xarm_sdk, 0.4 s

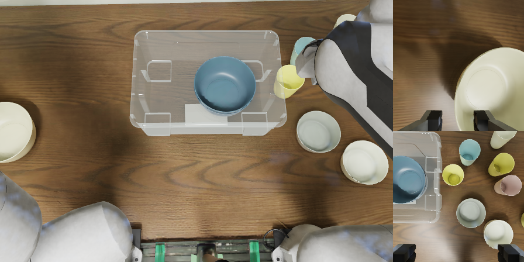R 329 -249 322, -1 -1 -100, 2 -100 1, 78. L 306 629 113, 0 -20 -98, 2 -98 20, 31. Camera 30 38 891, 32 -1 -95, 0 -100 1
right.set_servo_cartesian([329.3, -249.0, 322.2, 179.6, 0.4, 1.1])
right.set_gripper_position(850)
left.set_servo_cartesian([306.0, 629.4, 112.6, 168.3, 0.2, 1.4])
left.set_gripper_position(333)

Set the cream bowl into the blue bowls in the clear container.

left.set_servo_cartesian([305.0, 629.0, 98.1, 168.3, 0.5, 1.9])
left.set_gripper_position(335)
